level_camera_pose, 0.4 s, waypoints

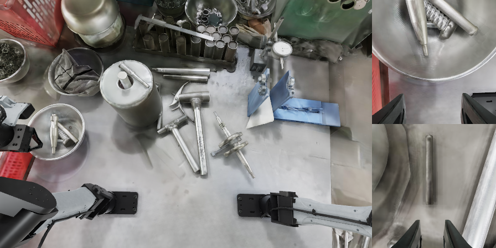R 657 672 -169, 19 86 -48, -98 16 -11, 21. L -456 568 118, 1 100 -1, 100 -1 -4, 50. Camera 730, -1 95 30, 100 1 0
R664668208519586452402516489021 L386642279501600499600499496050

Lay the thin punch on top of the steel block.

R664670207518586452402514489021
